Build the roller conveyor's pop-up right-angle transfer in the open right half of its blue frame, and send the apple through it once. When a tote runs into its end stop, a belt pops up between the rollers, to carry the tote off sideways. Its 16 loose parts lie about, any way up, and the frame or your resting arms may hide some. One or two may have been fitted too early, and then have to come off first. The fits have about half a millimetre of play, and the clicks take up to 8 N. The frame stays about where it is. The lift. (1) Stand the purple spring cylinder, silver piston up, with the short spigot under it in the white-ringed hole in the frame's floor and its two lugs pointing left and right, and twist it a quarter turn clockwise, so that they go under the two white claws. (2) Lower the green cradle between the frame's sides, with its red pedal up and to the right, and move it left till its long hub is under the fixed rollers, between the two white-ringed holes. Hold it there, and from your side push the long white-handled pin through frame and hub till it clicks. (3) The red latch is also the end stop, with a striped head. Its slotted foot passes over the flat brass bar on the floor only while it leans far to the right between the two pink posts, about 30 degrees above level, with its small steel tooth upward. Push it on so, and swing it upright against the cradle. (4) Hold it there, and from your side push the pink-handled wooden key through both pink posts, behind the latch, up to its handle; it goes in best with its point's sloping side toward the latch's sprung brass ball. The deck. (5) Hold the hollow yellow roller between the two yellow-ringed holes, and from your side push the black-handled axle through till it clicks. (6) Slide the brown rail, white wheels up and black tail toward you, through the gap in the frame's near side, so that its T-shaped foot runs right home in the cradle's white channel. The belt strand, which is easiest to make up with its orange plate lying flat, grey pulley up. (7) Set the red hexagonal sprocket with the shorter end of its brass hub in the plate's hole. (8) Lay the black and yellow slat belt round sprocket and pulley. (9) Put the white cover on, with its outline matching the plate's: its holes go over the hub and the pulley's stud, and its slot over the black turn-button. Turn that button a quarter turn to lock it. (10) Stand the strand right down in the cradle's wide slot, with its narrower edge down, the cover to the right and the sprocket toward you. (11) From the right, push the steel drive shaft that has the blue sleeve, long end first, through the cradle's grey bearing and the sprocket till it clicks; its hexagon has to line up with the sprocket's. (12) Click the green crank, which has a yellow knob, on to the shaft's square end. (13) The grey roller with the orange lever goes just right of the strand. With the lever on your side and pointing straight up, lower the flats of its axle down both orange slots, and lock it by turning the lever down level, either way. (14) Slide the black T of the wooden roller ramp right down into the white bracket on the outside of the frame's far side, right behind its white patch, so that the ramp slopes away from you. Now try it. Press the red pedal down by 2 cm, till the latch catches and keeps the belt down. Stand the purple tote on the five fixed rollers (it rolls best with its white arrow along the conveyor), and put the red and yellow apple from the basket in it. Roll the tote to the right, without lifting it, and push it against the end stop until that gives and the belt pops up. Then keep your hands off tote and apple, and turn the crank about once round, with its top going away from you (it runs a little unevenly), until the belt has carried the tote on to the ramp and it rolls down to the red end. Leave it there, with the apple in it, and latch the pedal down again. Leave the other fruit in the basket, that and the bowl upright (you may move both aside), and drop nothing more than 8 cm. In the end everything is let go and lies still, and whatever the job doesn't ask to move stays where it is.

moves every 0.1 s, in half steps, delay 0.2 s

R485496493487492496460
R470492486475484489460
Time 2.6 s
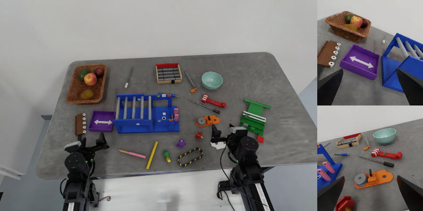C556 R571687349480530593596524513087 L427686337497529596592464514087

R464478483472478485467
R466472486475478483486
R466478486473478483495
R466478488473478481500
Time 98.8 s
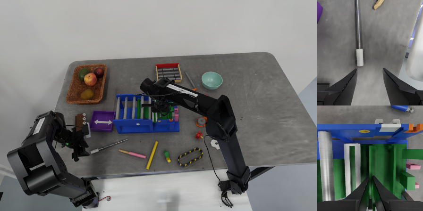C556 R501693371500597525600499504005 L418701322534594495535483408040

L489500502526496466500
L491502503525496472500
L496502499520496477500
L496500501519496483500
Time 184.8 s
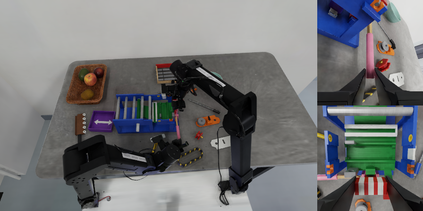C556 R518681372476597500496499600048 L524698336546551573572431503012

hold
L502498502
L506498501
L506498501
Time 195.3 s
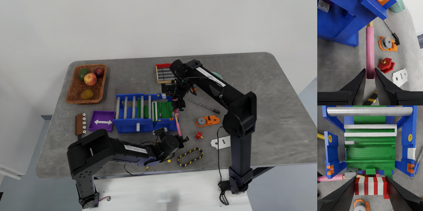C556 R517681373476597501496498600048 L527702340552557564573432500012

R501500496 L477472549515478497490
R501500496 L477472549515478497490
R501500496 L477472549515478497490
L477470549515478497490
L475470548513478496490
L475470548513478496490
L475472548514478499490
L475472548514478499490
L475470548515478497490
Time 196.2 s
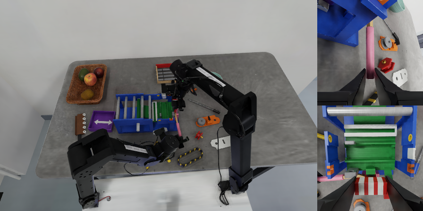C556 R517681373476597501496498600048 L527702340553557563573432500012

L476466544515474497490
L476462540517472495490
L476464542517472497490
L474466542517474497490
L474468542517476497490
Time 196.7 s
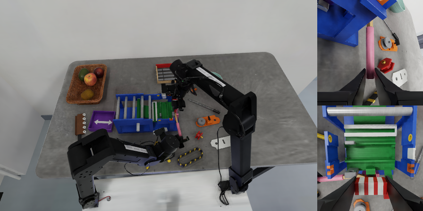C556 R517681373476597501496498600048 L527702340552557564573432501012

L474468542517476497490
L476468542517476497490
L476468542517476497490
L474466542517476497490
L474466542517476497490
L475468548517476497490
L474468554517476497490
L474466552517476497490
L474466556517476497490
L475466562515476497490
L475466562515476497490
L473466560517474497490
L471464560519474497490
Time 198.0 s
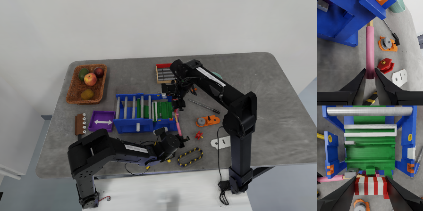C556 R518681373476597501496498600048 L528702341552557563573432501012

L469462559519472497490
L469462559519472495490
L469462559519472495490
L469462559519472495490
L469462559519472495490
L472464556519472495490
L473464550519472495490
L474466544519472495490
L474466540519472495490
L474466540519472497490
L474470540517474497490
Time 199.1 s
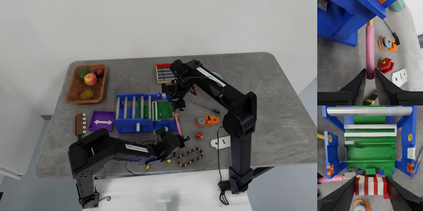C556 R518681373476597501496498600048 L528702341552557563573432501012

L474472540517476497490
L474472540517478497490
L474472540517478497490
L474472540514478499490
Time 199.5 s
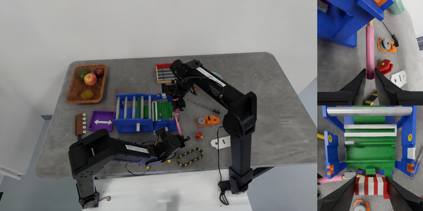C556 R518681373476597501496498600048 L528701341552556565573431501012

L474472540514478499490
L475474538514478499490
L474474544514478499490
L472472552514478499490
L473474550514478499490
L474472554514478499490
L473472560514478499490
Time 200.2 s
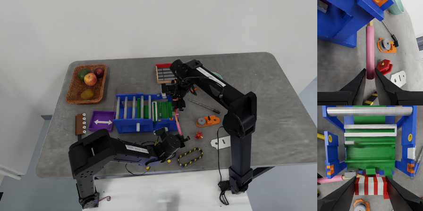C556 R518681373476597501496498600048 L528701341552556565573431501012

L473472560514476499490
L471468558517476497490
L469466557517474497490
L469466557517474497490
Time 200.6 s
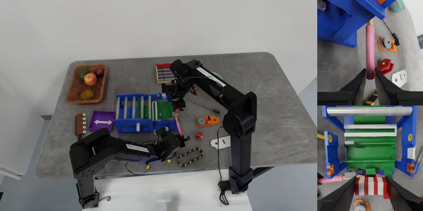C556 R518681373476597501496498600048 L528702341552557564573432501012

L469466557519474497490
L469466557519474497490
L469466557519474497490
L469464557517472497490
L469464557517472495490
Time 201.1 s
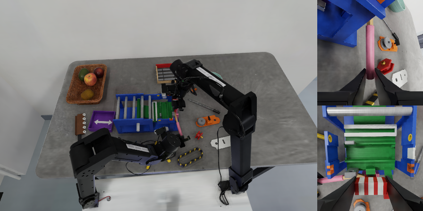C556 R518681373476597501496498600048 L528702341552557563573432500012

L468464551517472497490
L469464545517472495490
L468464541517472495490
L469464535517472497490
L469466537519474497490
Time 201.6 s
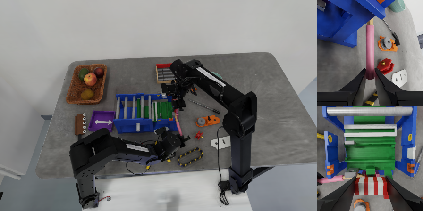C556 R518681373476597501496498600048 L528702341552557563573432501012

L469470537516474499490
L469474537516476499490
L469476537514476501490
L469476537514476501490
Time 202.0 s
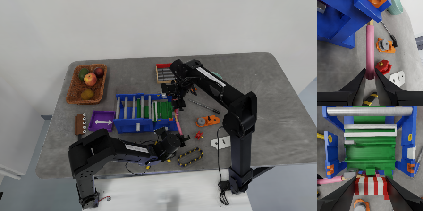C556 R518681373476597501496498600048 L528700341552555565572431501012

L469476537514476501490
L471478537514476501490
L471478537516476501490
L470478543516476501490
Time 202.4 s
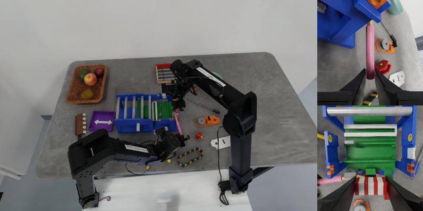C556 R518681373476597501496498600048 L528700341552555565572430501012

L469478549514476501490
L469478547514478501490
L470478554514478501490
L469478557514478501490
L469476557514476501490
L470474556514476499490
L468474555514474499490
L468472555516474499490
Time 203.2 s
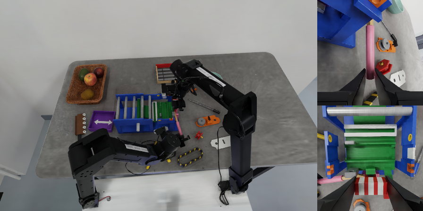C556 R518681373476597501496498600048 L528701341553556564573431500012

L468472555516474499490
L468472555516474499490
L468472555516474499490
L468472555516474499490
L467472549516474499490
L466470545516474499490
L465470538516474499490
L465468534516474499490
L465472536516474499490
L467474537514474499490
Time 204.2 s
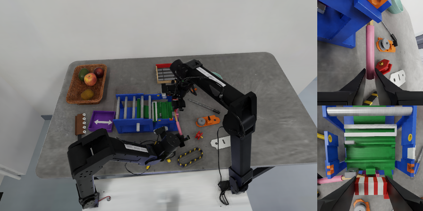C556 R518681373476597501496498600048 L528700341553556564572431500012

L469476537514474501490
L469478539514474501490
L469480539514474501490
L469478539514476501490
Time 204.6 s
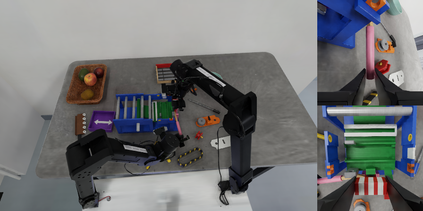C556 R518681373476597501496498600048 L528699341553555565572430500012

L469478539514476501490
L469480539514476501490
L470480543514476501490
L468478551514476501490
L469478549514476501490
L468478553514476501490
L469478559514476501490
L469478559514476501490
L467476557514474501490
L465474557514474501490
L465474557514474499490
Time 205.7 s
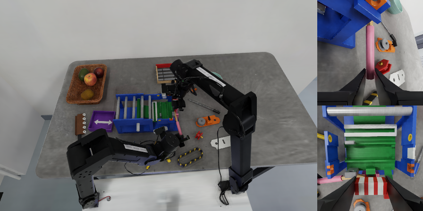C556 R518681373476597501496498600048 L528700341553555564572431500012

L465474557514472499490
L465472557514472499490
L465472557516472499490
L465474557514472499490
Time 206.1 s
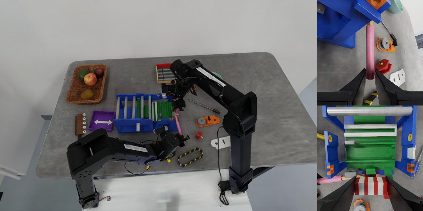C556 R518681373476597501496498600048 L528700341553556564573431500012

L468474551514472499490
L471478546516472499490
L471478546516472499490
L472478542514472499490
L473480536514472499490
L473480536514474501490
L473480536514474501490
